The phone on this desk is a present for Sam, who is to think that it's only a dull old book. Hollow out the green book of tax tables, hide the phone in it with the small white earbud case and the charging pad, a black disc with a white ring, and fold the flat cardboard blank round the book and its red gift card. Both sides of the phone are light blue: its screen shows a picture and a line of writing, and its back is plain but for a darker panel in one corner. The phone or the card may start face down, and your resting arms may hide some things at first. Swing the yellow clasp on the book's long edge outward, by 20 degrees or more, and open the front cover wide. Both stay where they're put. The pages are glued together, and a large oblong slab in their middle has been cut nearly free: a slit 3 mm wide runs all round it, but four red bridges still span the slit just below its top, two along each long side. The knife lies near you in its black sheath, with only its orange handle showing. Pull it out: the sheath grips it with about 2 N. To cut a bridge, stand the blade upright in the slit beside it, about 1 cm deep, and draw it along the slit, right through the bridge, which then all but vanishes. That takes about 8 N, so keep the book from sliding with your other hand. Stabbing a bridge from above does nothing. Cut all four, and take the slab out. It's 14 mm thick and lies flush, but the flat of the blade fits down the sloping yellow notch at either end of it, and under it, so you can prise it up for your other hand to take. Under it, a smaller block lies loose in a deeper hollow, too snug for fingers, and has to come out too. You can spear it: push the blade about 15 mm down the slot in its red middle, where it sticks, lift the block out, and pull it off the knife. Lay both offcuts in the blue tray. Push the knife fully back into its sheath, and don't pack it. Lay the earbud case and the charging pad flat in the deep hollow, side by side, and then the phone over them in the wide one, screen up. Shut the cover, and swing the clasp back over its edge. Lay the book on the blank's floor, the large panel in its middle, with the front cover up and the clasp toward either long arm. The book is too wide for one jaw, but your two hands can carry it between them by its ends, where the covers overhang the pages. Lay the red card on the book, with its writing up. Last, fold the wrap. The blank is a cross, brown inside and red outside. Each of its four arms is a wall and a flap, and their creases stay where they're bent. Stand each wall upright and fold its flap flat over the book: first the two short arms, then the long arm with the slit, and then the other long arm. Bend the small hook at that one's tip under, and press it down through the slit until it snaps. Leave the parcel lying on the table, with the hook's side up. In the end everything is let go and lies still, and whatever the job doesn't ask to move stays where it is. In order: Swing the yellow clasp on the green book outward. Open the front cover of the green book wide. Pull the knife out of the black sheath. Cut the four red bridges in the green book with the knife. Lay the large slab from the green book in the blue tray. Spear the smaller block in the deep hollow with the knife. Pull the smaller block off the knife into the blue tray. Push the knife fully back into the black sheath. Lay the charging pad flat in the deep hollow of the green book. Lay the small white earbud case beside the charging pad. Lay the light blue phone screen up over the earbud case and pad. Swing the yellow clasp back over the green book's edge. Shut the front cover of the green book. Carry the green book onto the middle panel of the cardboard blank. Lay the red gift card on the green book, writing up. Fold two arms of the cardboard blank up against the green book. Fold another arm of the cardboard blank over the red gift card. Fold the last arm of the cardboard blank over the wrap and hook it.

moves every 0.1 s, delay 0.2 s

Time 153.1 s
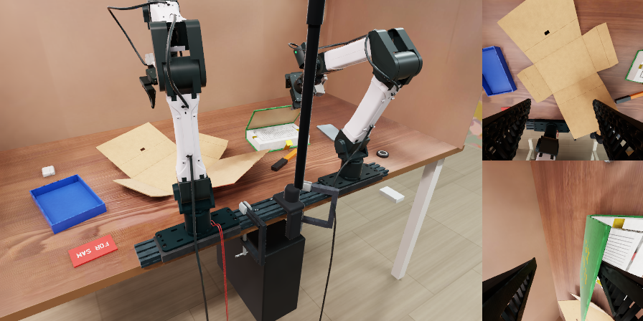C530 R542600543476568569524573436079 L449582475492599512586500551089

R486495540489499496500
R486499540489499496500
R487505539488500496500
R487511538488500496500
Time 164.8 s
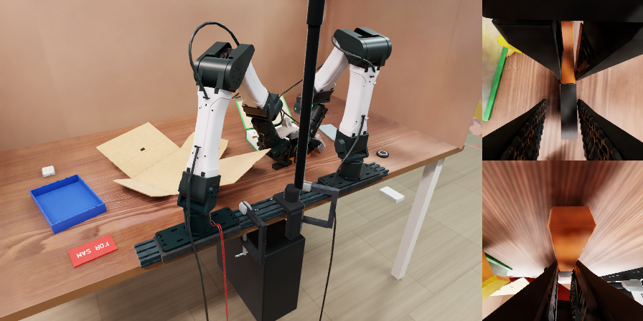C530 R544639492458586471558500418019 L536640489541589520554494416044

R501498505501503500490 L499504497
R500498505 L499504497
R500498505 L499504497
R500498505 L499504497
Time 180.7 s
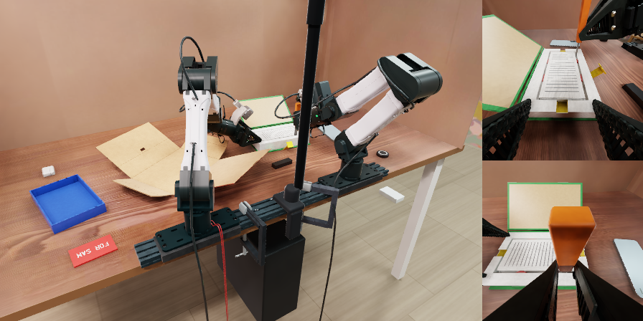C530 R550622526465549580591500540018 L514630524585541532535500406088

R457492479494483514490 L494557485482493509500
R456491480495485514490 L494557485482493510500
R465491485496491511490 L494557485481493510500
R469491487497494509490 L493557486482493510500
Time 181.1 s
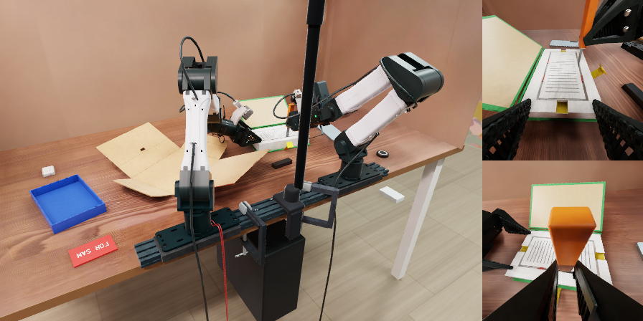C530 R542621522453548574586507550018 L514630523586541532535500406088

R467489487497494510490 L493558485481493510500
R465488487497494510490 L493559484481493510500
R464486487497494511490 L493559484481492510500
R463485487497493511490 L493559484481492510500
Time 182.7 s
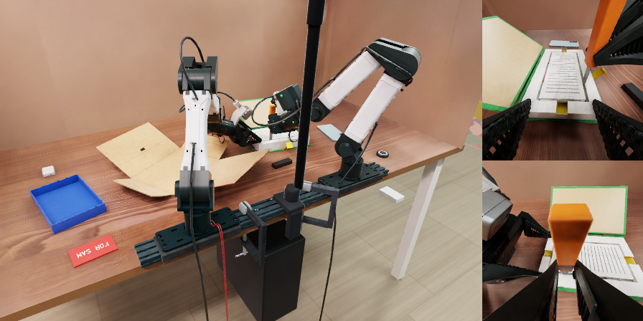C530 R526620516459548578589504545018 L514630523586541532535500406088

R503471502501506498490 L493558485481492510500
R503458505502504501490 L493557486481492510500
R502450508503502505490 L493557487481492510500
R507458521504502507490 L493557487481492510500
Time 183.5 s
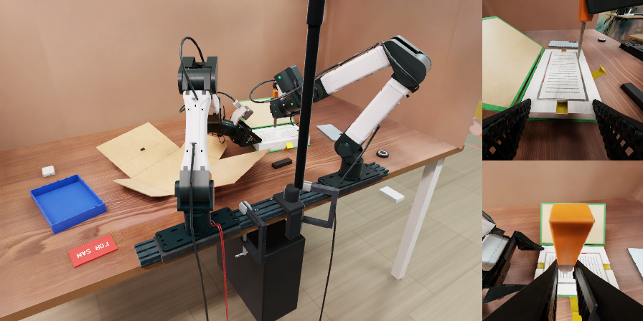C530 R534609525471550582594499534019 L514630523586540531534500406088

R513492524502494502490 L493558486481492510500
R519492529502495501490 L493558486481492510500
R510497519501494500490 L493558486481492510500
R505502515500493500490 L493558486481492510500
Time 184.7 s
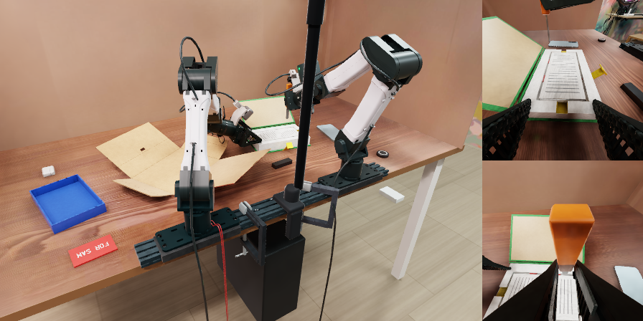C530 R545611542468548582593499537019 L514630523586540531534500406088

R501514496 L493558486481492510500
R501515496 L493558486481491510500
R501512496 L493558486481491510500
R501510496 L493557487481492510500
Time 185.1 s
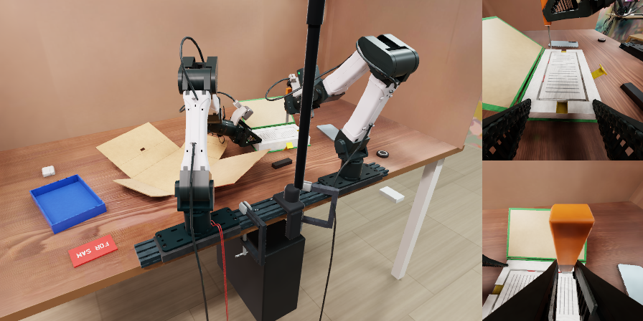C530 R545614542467548581592499538019 L514630523586540531534500406088

R501507496 L493557487481492510500
R501505497 L493557486481492510500
R501505497 L493559485481492510500
R501505497 L493558485481492510500
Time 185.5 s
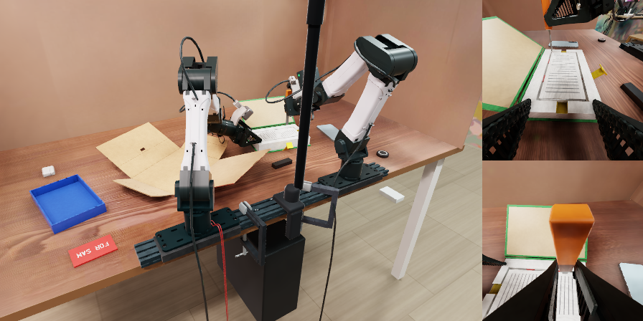C530 R545615542467549581592499538019 L514630523586540531534500406088

R501505497 L493558486481492510500
R501505497 L493557487481491510500
R500504497 L493558486481492510500
R500503498 L493557486481492510500
L493557487481492510500
L493558486481492510500
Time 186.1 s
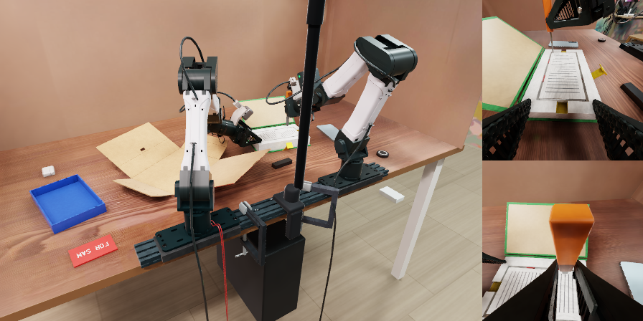C530 R545616541467549581592499539019 L514630523586540531534500406088

L493558486481491510500
R500505501500502500490 L493559485481491510500
R499509501500504500490 L493557487481492510500
R500510500499504500490 L493557487481492511500
R501510501499504500490 L493557486481492511500
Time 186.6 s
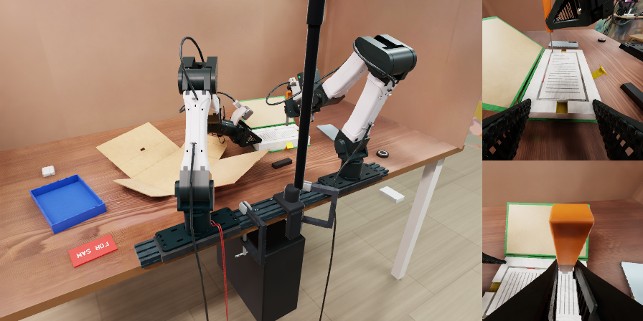C530 R545617542467549581592499538019 L514630523586540531534500406088

R499507502 L493559485481492511500
R498507502 L493559485481492511500
R498509501 L493558486481492511500
R498511502 L493558486481492510500
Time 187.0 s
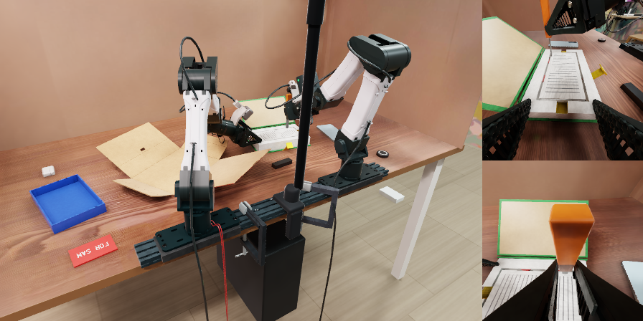C530 R545619543469548582593499536019 L514630523586540531534500406088

R499511501 L493559485481491511500
R499505501 L493559485481492511500
L493557487481492510500
L493557487481492511500
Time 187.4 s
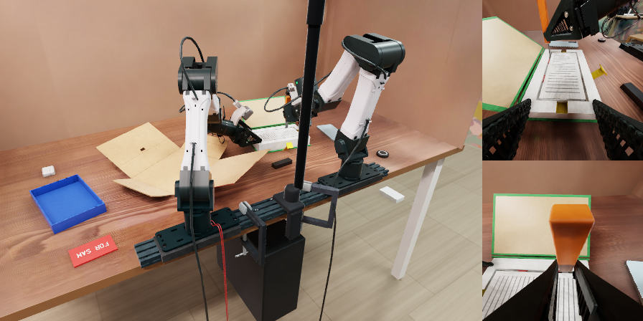C530 R545622544469549581593498536019 L514630523586540531534500406088

L493558486481491511500
L493559485481491510500
L493558486481492510500
L493557487481492511500
L493557487481492511500
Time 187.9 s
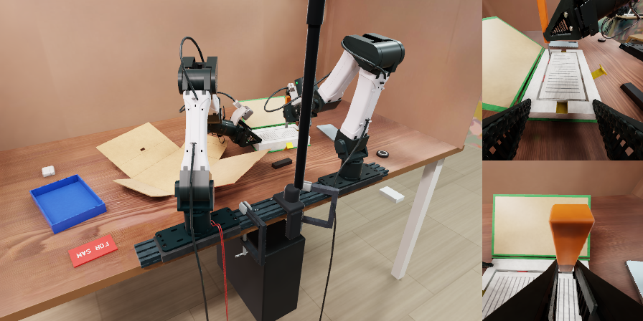C530 R545622544469549582593499536019 L514630523586540531534500406088

L493559485481492511500
L493559485481491510500
L493559485481491510500
L493557487481492511500
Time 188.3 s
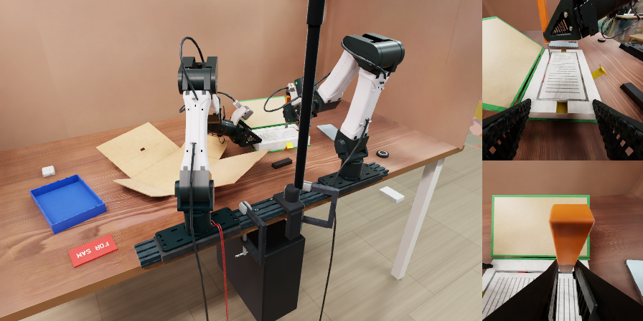C530 R545622544470549582594499535019 L514630523586540531534500406088

R490502494498496502490 L493557487481492511500
R481504488495491504490 L493557486481492511500
R473505482493487507490 L493559485481492511500
R467507478491484509490 L493559485481491511500
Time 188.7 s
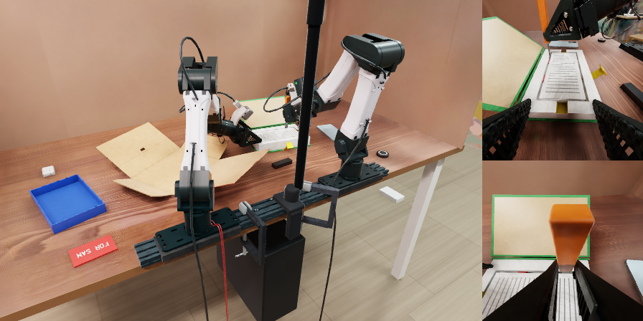C530 R544622543470549582594499535019 L514630523586540531534500406088

R462508475490482510490 L493558486481491511500
R455509470489479511490 L493557487481491511500
R450507469489479512490 L493557487481491511500
R446506468489479512490 L493557487481492511500
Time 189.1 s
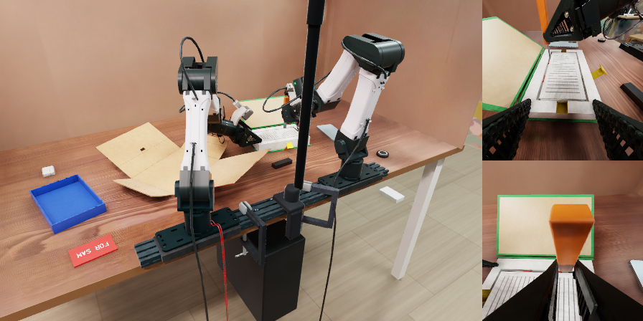C530 R543622543469549581593500536019 L514630523586540531534500406088

R447506469490481512490 L492557487481491511500
R458504476492486509490 L492558486481491511500
R465503479493489507490 L492558486481491511500
R467502481494491506490 L492557488481491511500
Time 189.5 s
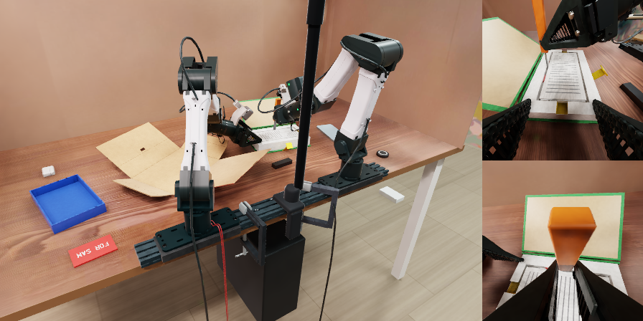C530 R532622538457549576589508546018 L514630523586540531534500406088

R467501481494491505490 L492557488481491511500
R466500481495491506490 L492557488481491511500
R461499480494489507490 L492558487481491511500
R457498479494487508490 L492558486481491511500
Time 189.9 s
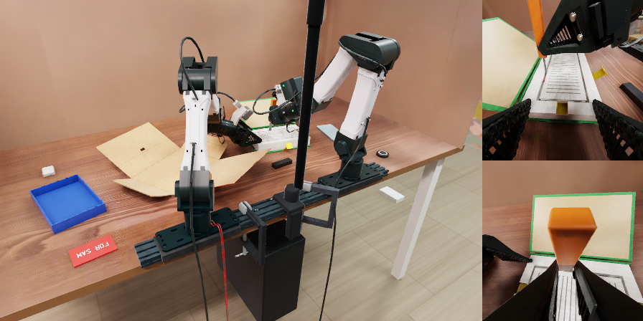C530 R529622537460549577590506543018 L514630523586540531534500406088

R455497479494487509490 L492558487481491511500
R455496479494487509490 L492557487481491511500
R459495481494489508490 L492557488481491511500
R465495483495489508490 L492558488481491511500
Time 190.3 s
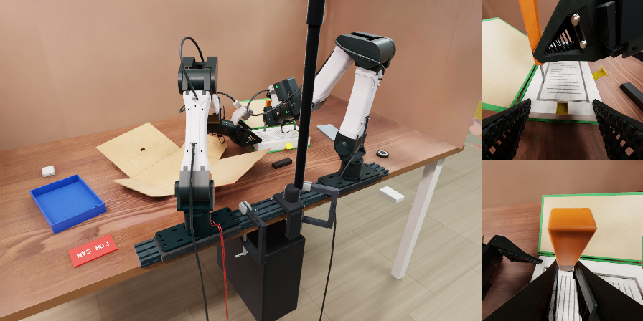C530 R523622534458549577589507544018 L514630523586540531533500406088

R471495485495489508490 L492558487481491511500
R475495486496489507490 L492558487481491511500
R476495487496489507490 L492558487481491511500
R477496487496489506490 L492558487481491511500
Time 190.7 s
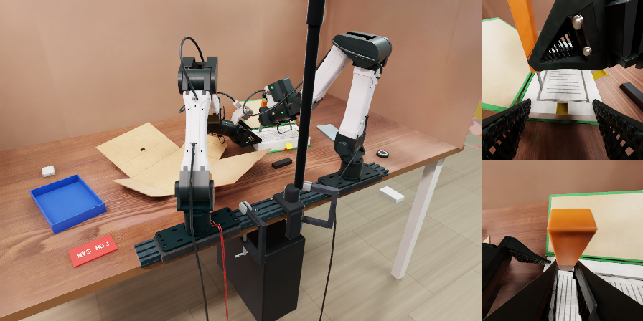C530 R520622533457549576589509544018 L514630523586540531533500406088

R478496487496489506490 L492558487481491511500
R478496487496490506490 L492558487481491511500
R478496487496490505490 L492558488481491511500
R489498494498495503490 L492557488481491511500
R500500500500500500490 L492558487481491511500
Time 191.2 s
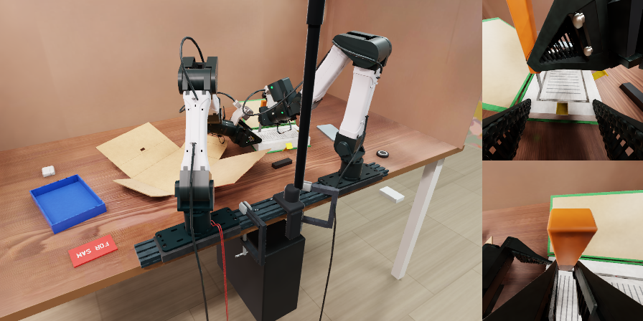C530 R520622533457549576589510545018 L514630523586540531533500406088

R497494502501500501490 L492558487481491511500
R494488504502499502490 L492558487481491511500
R491482505502499503490 L492558487481491511500
R489475507503499504490 L492558487481491511500
R490468506503499505490 L492558487481491511500
R491461505504499505490 L492557488481491511500
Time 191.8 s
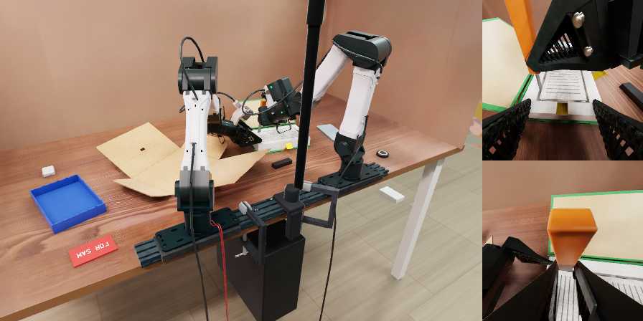C530 R519622533457550575589509545018 L514630523586540531533500406088

R494452503504499505490 L492557488481491511500
R496447501503499505490 L492558487481491511500
R493458501505505501490 L492559487481491511500
R489470503507511497490 L492558487481491511500
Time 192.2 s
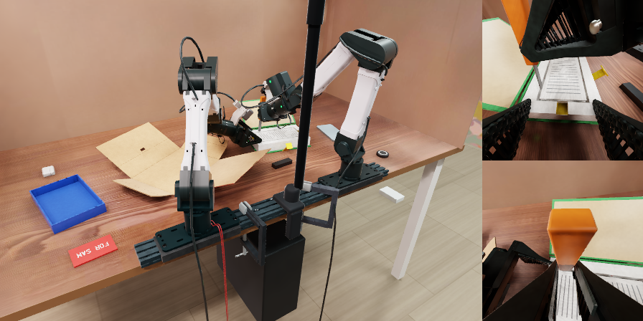C530 R520616532459553574589508544019 L514630523586540531533500406088

R496482505504516497490 L492558487481491511500
R509489510500521498490 L492558487481491511500
R520487514497523504490 L492558487481491511500
R522483515495524509490 L492558488481491511500
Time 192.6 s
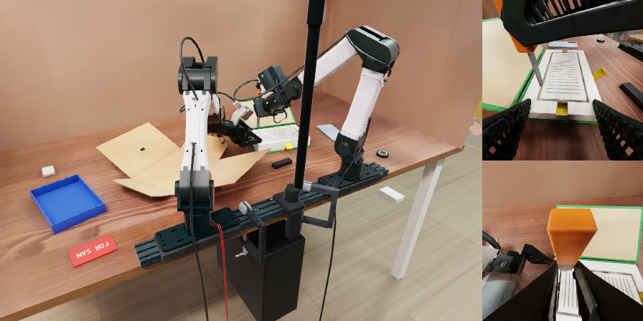C530 R519614531470557577593500536018 L514630523586540531533500406088

R523482514493524512490 L492558488481491511500
R524482516492524514490 L492558487481491511500
R525481517492524516490 L492559487481491511500
R524482516492523516490 L492558487481491511500
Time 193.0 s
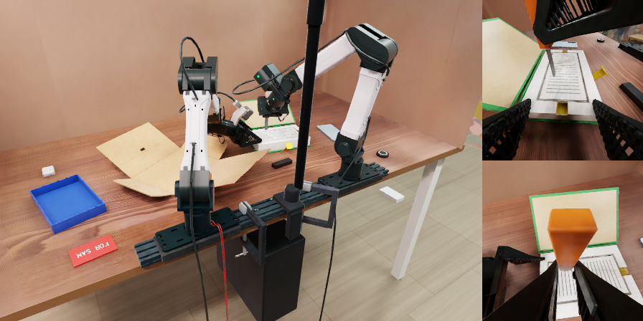C530 R527615531487566574599504514019 L514630523586540531533500406088

R522483514492522516490 L492558487481491511500
R520483513492522516490 L492558487481491511500
R520484513491521516490 L492558487481491511500
R520486513491521515490 L492558488481491511500
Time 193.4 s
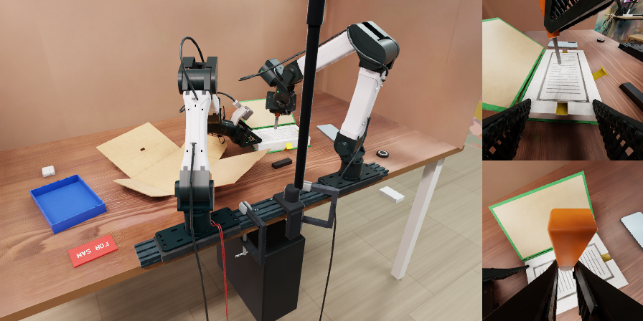C530 R536614533499574567599511489019 L514630523586540531533500406088

R521489512490521514490 L492557488481491511500
R520491511490521514490 L492558487481491511500
R521492512490521514490 L492559487481491511500
R520492512490520513490 L492558487481491511500
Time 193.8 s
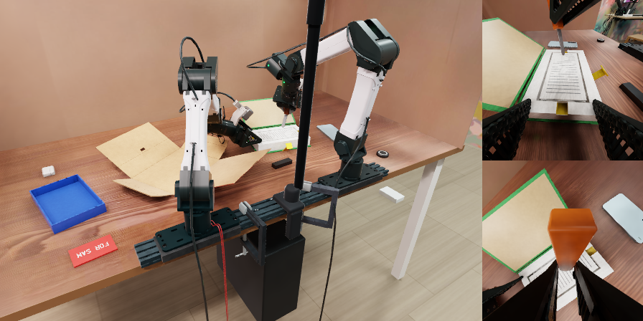C530 R545613535506583556592516465019 L514630523586540531533500406088

R521492512490520513490 L492558487481491511500
R520492511490520513490 L492558487481491511500
R521492511490520512490 L492558487481491511500
R521493511490520512490 L492557488481491511500
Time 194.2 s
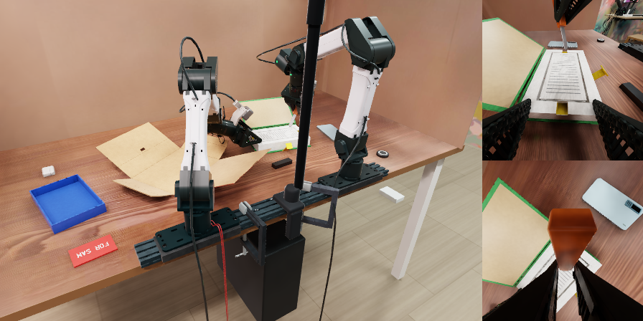C530 R553614537510591541580516443019 L514630523586540531533500406088

R521493512490520512490 L492557488481491511500
R521493511491520512490 L492558487481491511500
R521493511491519512490 L492559487481491511500
R522493511491519511490 L492558487481491511500
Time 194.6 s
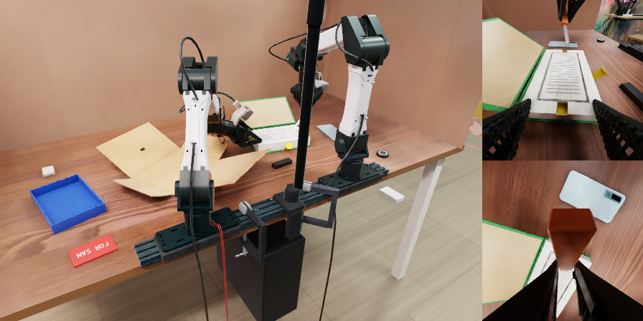C530 R561614539511596524564512425019 L514630523586540531533500406088

R522494511491519511490 L492558487481491511500
R521495511491519511490 L492558487481491511500
R515500510493517510490 L492558488481491511500
R510505509494515509490 L492557488481491511500
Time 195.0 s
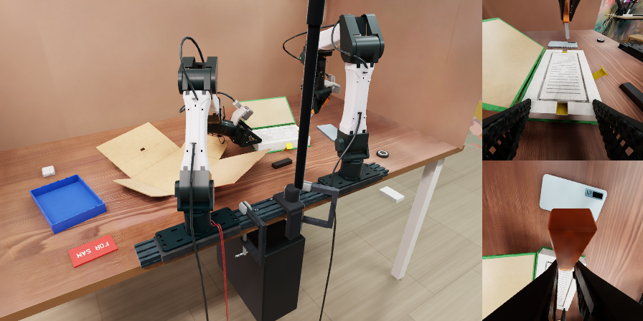C530 R570614541506599509546505412019 L514630523586540531533500406088

R501507505497510506490 L492558487481491511500
R497506504499506505490 L492559487481491511500
R495504503501503504490 L492558487481491511500
R495505502501502503490 L492558487481491511500
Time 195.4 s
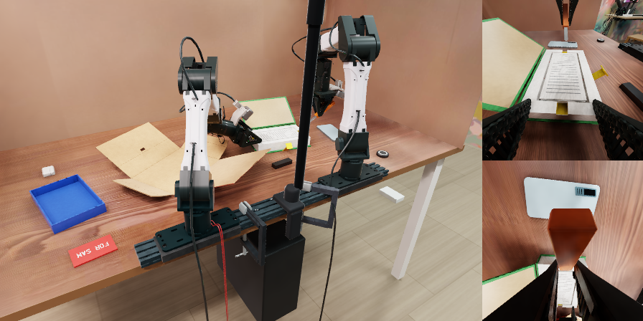C530 R571617542502600501536500407019 L514630523586540531533500406088

R496508498 L492558487481491511500
R497510496 L492558487481491511500
R496510496 L492558488481491511500
R495509496 L492557488481491511500
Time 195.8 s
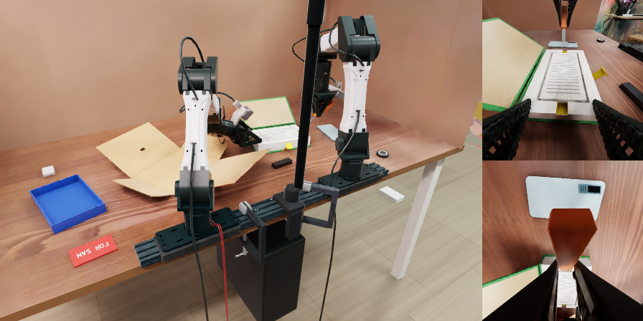C530 R571619543501600503534503406019 L514630523586540531533500406088

R496507496 L492558487481491511500
R497504497 L492559487481491511500
R498502497 L492558487481491511500
R497502498 L492558487481491511500
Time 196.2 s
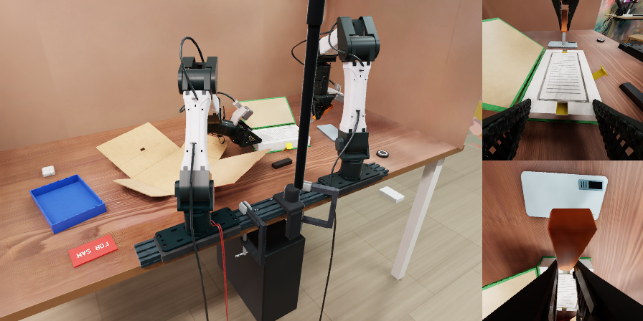C530 R570621542501600503534502406019 L514630523586540531533500406088

R498502498 L492558487481491511500
R498502498 L492558488481491511500
R498502498 L492557488481491511500
R498502498 L492558487481491511500
R498502498 L492559487481491511500
R498502498 L492558487481491511500
R499501498 L492558487481491511500
L492558487481491511500
L492558488481491511500
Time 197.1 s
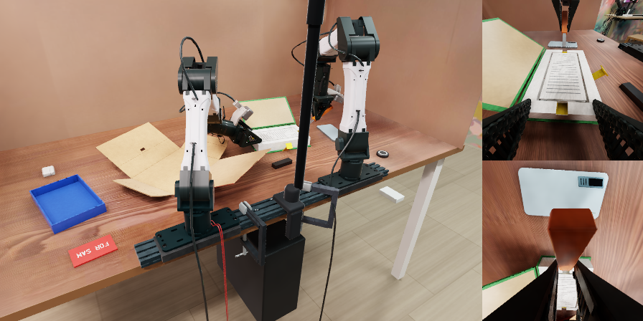C530 R570621542500600502533502406019 L514630523586540531533500406088

L492557488481491511500
R496505497500501500490 L492558487481491511500
R493509495 L492559487481491511500
R492512495 L492558487481491511500
R494513496499501499490 L492558487481491511500
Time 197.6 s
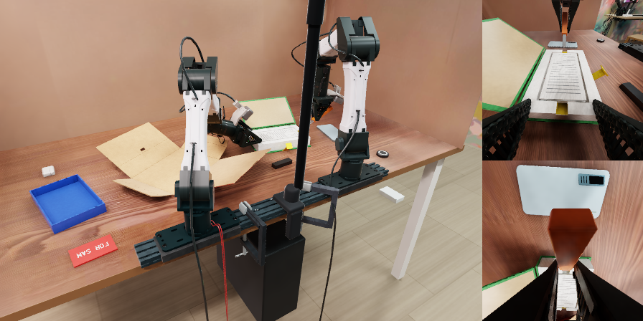C530 R569623541500600502533502406019 L514630523586540531533500406088

R494512497 L492558487481491511500
R493512497 L492558488481491511500
R491510496499501500490 L492557488481491511500
R491508496499501501490 L492558487481491511500
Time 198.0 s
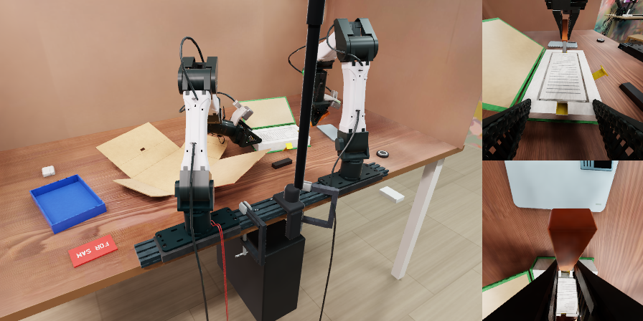C530 R566627540500600502533502406019 L514630523586540531533500406088

R492507496499501502490 L492558487481491511500
R495504497 L492558487481491511500
R493505496498501504490 L492558487481491511500
R491507495497501507490 L492558487481491511500
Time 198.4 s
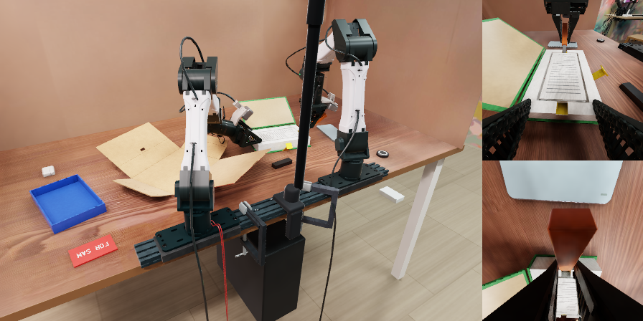C530 R564628540499600502533502406019 L514630523586540531533500406088

R489508495496501511490 L492558488481491511500
R489508494495501511490 L492557488481491511500
R490507495495500509490 L492558487481491511500
R491506495496500507490 L492558487481491511500
R491506495497499506490 L492558487481491511500
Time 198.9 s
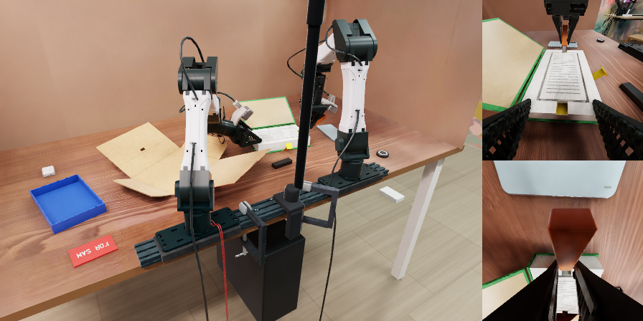C530 R564629540494600501531503405019 L514630523586540531533500406088

R491506495497499506490 L492558488481491511500
R492505496497499505490 L492558488481491511500
R493505496497499505490 L492558487481491511500
R494505497497499504490 L492559487481491511500
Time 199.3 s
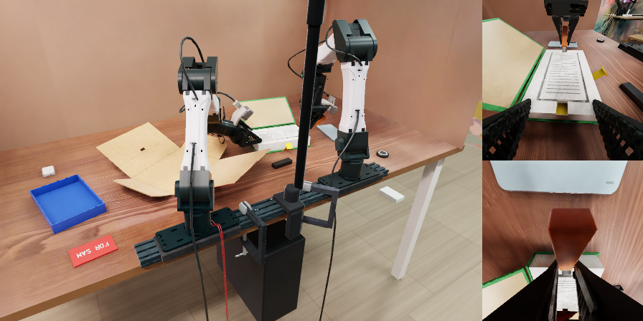C530 R563629539492600500531503405019 L514630523586540531533500406088

R494505497497499504490 L492558487481491511500
R495502497496499509490 L492558487481491511500
R496500497494498515490 L492558487481491511500
R495497497493497519490 L492558488481491511500
R493493499493496522490 L492558488481491511500
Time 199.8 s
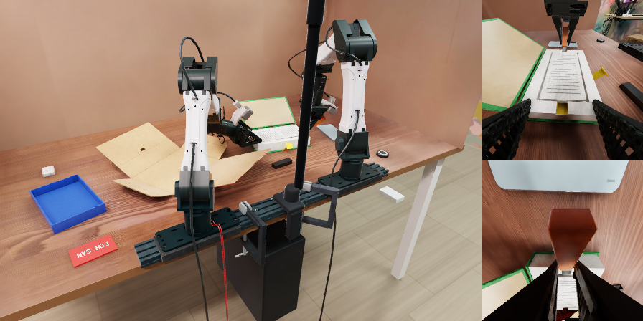C530 R563630539488599499530502405019 L514630523587540531533500406088

R491489501495496522490 L494543491486493508500
R490486503497496522490 L496529493490495505500
R489484503498496519490 L497525494492496505500
R492486504500497513490 L500511497494498504500
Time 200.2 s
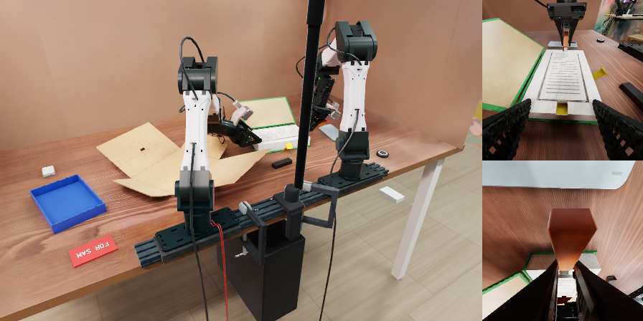C530 R564630538471595490530499405019 L514630523587540531533500406088

R494489506502498509490 L502497500497500504500
R497490509504499506490 L504490501498501504500
R499491509504499504490 L514483505498501506500
R500491509503499503490 L525475510499501509500
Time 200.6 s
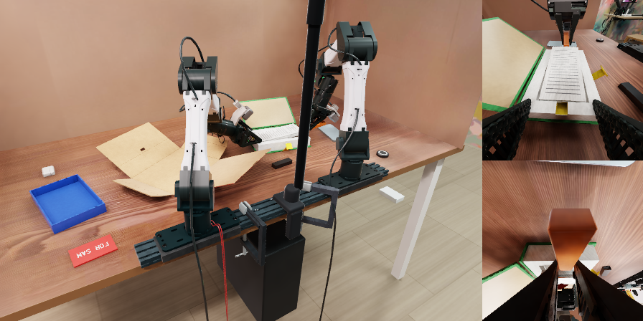C530 R562628537463592486532499405019 L514630522587541529532499405088

R500491509503500503490 L524475511501500508500
R500491509503500503490 L528481516505499506500
R500491509503500503490 L526485520505498503500
R500491509503500503490 L528488522504497502500
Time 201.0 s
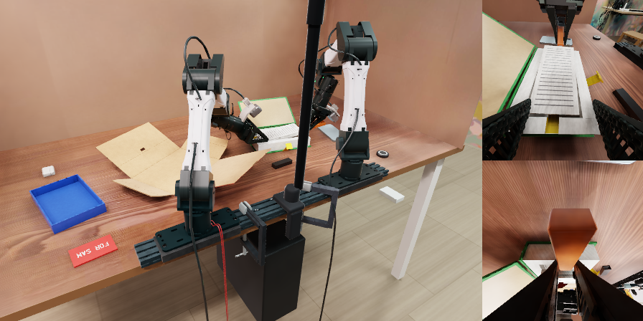C530 R562628537463592486533499406019 L522629522585548523529495404088

R500491509503500503490 L524491520504497501500
R500491509503500503490 L517495518502497500500
R500493508503500502490 L514498516501497500500
R499495505 L514501514
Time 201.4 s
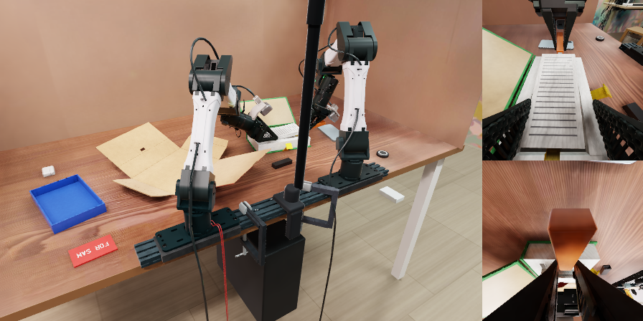C530 R562628538462592487533500406019 L530628525584548525529499404088

R499497503 L512500510
R499497502 L511500508
R500497502 L512502507
R500498502 L513504507
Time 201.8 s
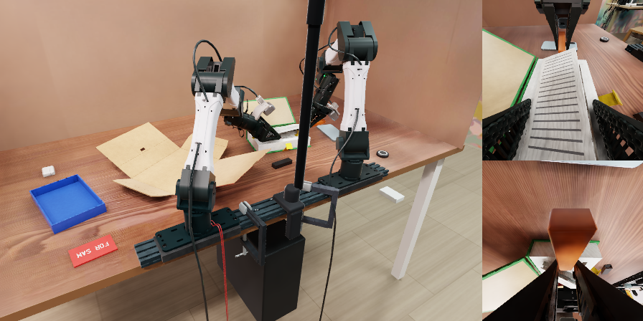C530 R562627538461591488533502406019 L532629528584548527531499405088

R500498502 L512502508
R500498502 L510504508
R500498502 L507504508
R500498502 L505504507499498502500
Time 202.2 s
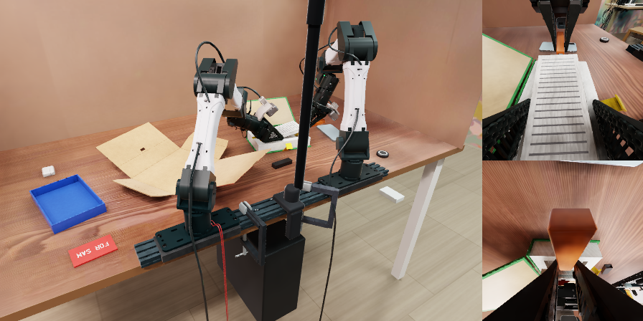C530 R562627539461591488533502406019 L535630528584547526529500404088

R501499501 L503504506499498502500
R501499501 L503504506499498502500
L502504506499498502500
L502504506499498502500
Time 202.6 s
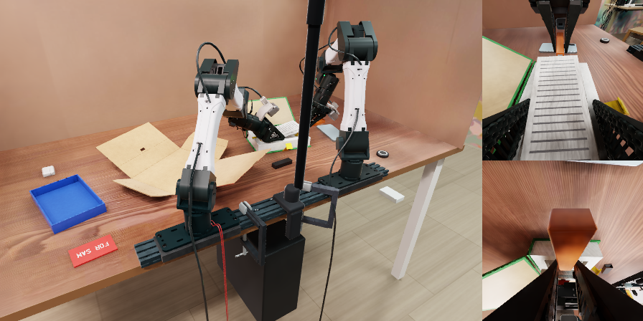C530 R562627539461591488533502406019 L536630529585546526529500404088

L502504506499498502500
L502504506499498502500
L502504505499498502500
L502504505499498502500
L502504505499498502500
L502504505499498502500
L502504505499498502500
L501504505499498502500
L500504504499498502500
L499504502
L499503502
